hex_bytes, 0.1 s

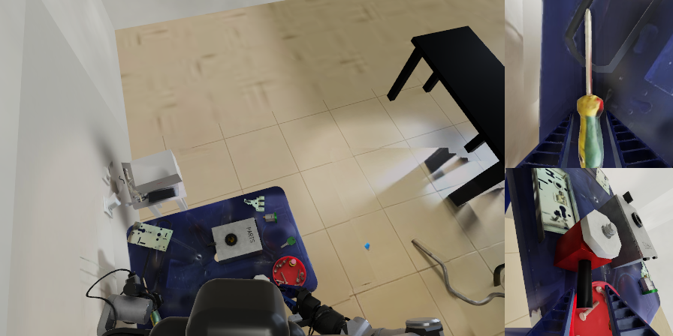R 121 1210 125, -76 43 49, 7 -70 71, 39. L -354 1256 75, -6 99 12, 89 -1 45, 43. Camera 1272, 1 89 46, 100 -1 0

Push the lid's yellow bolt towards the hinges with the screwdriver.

8017FB7FE8008008007FF800800800800800800FFF
